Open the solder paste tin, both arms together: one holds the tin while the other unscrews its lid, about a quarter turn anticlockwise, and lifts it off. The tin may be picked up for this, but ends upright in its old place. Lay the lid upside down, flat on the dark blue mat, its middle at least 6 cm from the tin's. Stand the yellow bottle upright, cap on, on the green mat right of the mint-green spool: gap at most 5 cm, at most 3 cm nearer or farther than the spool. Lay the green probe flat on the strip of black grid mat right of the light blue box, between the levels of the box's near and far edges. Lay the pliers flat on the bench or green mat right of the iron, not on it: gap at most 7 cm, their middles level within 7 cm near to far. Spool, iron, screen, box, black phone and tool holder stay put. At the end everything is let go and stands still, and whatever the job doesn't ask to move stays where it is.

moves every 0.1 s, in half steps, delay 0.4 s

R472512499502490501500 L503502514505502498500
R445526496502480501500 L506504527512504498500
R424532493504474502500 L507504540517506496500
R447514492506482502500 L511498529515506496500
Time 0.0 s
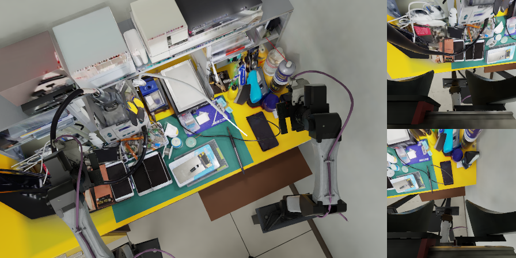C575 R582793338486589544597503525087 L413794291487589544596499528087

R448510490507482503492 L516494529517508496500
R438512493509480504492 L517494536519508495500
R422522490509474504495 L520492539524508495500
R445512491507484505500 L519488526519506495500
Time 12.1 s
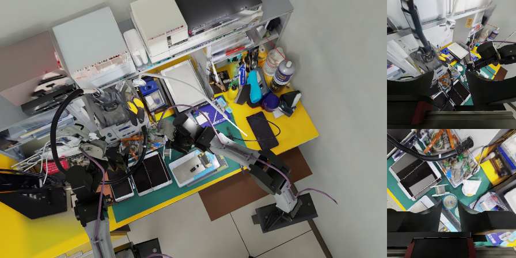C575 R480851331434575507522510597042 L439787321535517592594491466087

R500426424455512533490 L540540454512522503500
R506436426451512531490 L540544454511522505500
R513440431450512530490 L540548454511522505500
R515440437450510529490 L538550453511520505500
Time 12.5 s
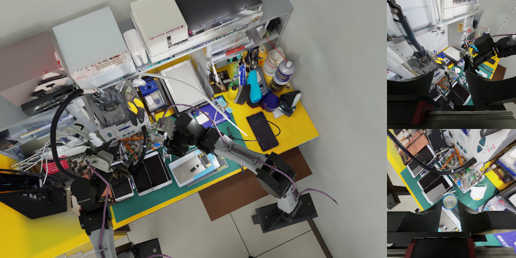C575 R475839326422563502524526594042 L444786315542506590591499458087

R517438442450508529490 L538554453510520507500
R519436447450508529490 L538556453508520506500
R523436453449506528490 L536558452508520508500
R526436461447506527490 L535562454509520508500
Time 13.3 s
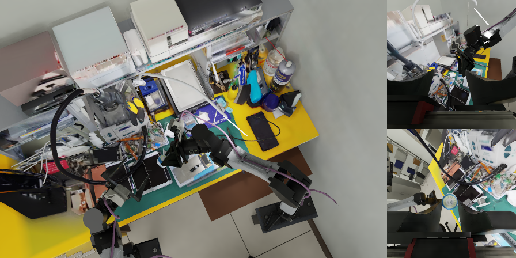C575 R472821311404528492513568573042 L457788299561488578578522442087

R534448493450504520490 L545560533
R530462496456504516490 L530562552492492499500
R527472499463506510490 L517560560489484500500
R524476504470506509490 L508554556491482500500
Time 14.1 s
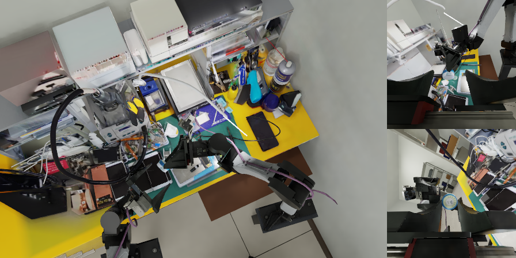C575 R474805305401494488489591540042 L474796295576484563564535431087

R514520513492508499490 L496560524488488502500
R511524516493508497490 L497560523488488502500
R511532516493508497490 L497558523488490502500
R511530516493508497490 L496558520488490502500
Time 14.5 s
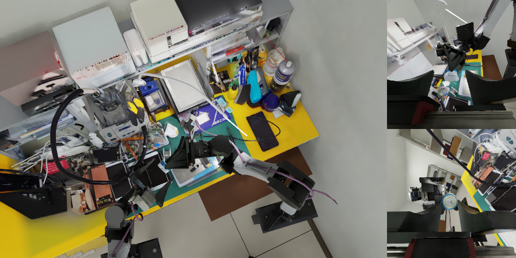C575 R475804304401490487486593535042 L476797299575483564565535433087

R511528516493508497490 L493556517488490502500
R511520516493508495490 L491552511488490502500
R511516516493508495490 L489548510488490502500
R511516516493508495490 L490546509488492502500
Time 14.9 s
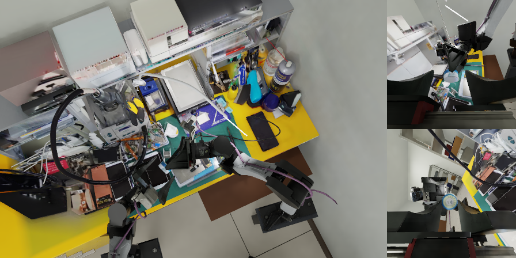C575 R476805304402488487484593534042 L477799301574483565566535434087

R511516516495508496490 L490546509488492502500
R511516516495508496490 L490546509488492502500
R511516516495508496490 L490546509488492502500
R511516516493510495490 L490546509488492502500
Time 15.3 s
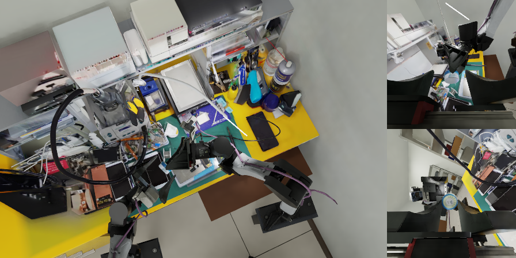C575 R476806304402488487484593533042 L478800302574483566567535434087

R511516516493508495490 L490546509488492502500
R509510515494508498490 L492536508491494500500
R507506514496508498490 L493520506496494500500
R507506514496508498490 L497508503
R507506514496508498490 L497504501
R507506514496508498490 L498504499
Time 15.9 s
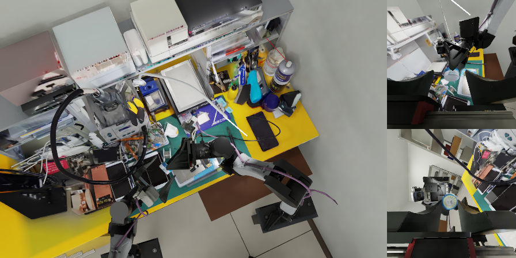C575 R476807304401489488485593532042 L477804302573486567568533434087

R507506514496508498490 L500504500
R507506514496508498490 L501506498
R507506514496508498490 L501504498
R504502511498506499490 L501504498
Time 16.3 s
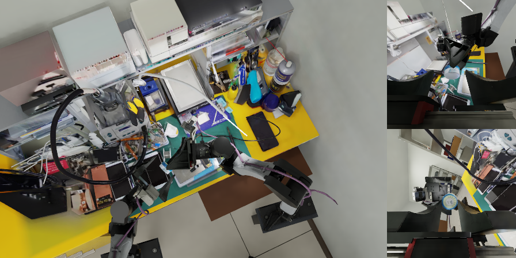C575 R476807304401489488485594532042 L476805303571487569569532435087

R504498506 L501504498
R503496503 L501504498
R502496501
R502496501
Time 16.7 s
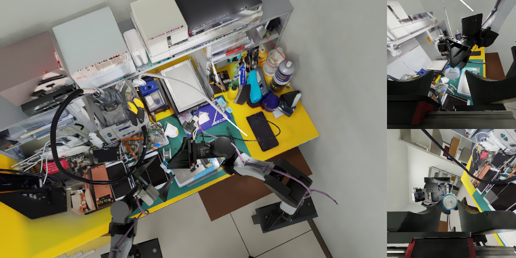C575 R477808305401490490487594531042 L476806303571487569569532435087

R502496501
R502496501
R502496501
R502496501
R502496501
R502496501
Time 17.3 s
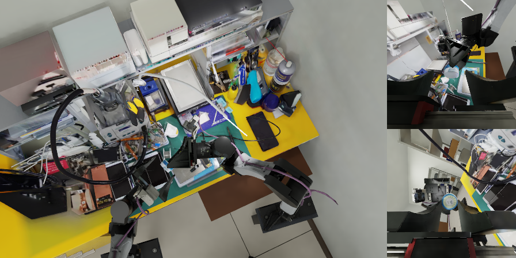C575 R477808305401490491487594531042 L476806303571487569569532435087

R501496498 L501502498500500500485
R501496498 L500506496500500500485
R501496498 L501506494500500500475
R501496498 L501504494502500501483
R501496498 L502500496502500501491
R501496498
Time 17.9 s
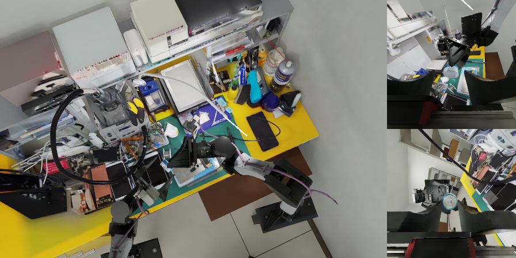C575 R477808306401490491488594531042 L477807303571487569569532435077

R501496498
R501496498
R501496498
R501496498
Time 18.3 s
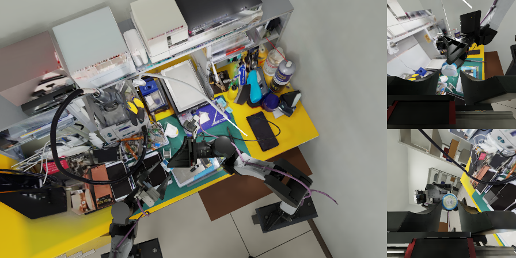C575 R477808306401490491488594531042 L477808302571488569569532435057

R501496498
hold
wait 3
L500500500500500500460
L500500500500500500460
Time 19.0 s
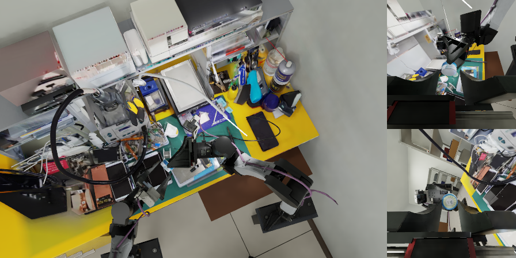C575 R477808306401490491487594531042 L477808302571488569569532435057

L500500500500502500461
L500500500500502500461
L500500500500502500461
R500500500500502500519
R500500500500500500519
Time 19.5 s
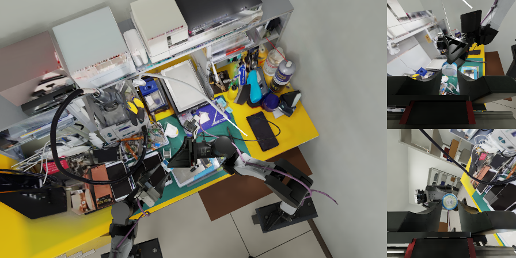C575 R477808306401490491487594531042 L477808302571488569569532435041

R500500500500502500516
hold
R500504500
R500506500
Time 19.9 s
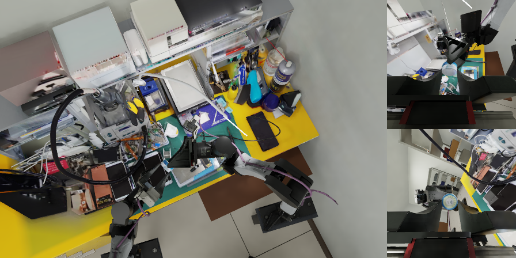C575 R477807306401489491487594531051 L477808302571487569569532435041

R500506500
R511520490507496488514 L507514488508508512490
R523534482514494478514 L513528475514514523490
R532538472522488475508 L519540467521520533490
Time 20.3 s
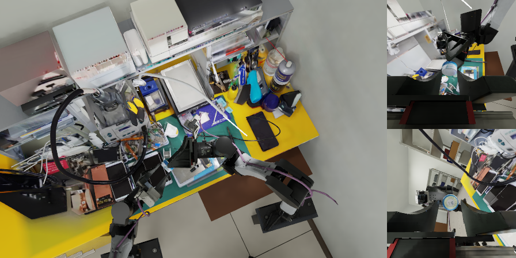C575 R477807306401489492487594532060 L477808302571487569569532435041

R534534467530484476500 L523540462528522536490
R535538465531480479500 L526538461532526538490
R537538466532476481500 L528538462534528537490
R538538464530474482500 L533536460537530536490
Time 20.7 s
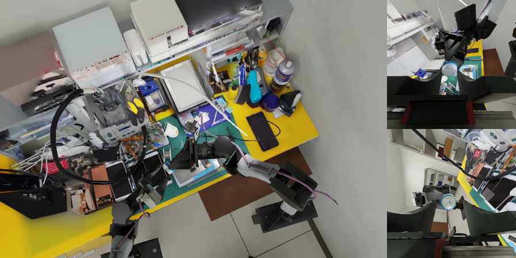C575 R479811305400499492497595531073 L478811300575490565564538433041

R539536465527472483500 L537538460535530535490
R539528465525470487500 L541538461536532533490
R539522467524468491500 L542536464537532531490
R538514468524468495500 L545534467537532529490
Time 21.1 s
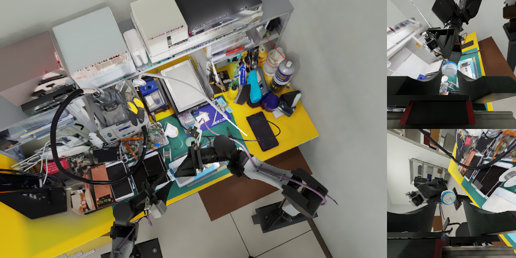C575 R485818299403517485510591540073 L481817295583495555548557433041

R539506471522466499500 L547532466539532526490
R541498472519466502500 L549530467540532524490
R540494474518464504500 L551528468541532522490
R539488476515464506500 L556520472544532519490
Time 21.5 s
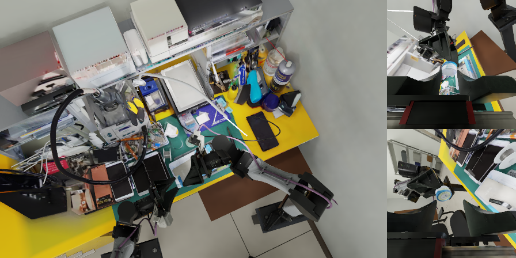C575 R493826293409533476519586547073 L487822290591501541527573437041

R538486477513464510500 L557514475545534517490
R540484478511464514500 L561510476546534514490
R542484479508464517500 L565498480548534510490
R538480482507466518500 L567488488547534507490
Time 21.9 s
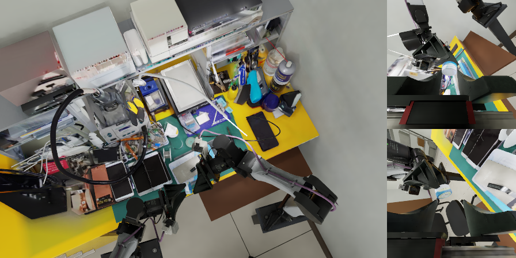C575 R502831288417543465520582553073 L495828285597507525507585448041

R531476485506470522500 L560482493544530504490
R522474490507474523500 L553480495539526500490
R509474495506480522500 L535482495529518499490
R503474499504484521500 L531480498525514498490
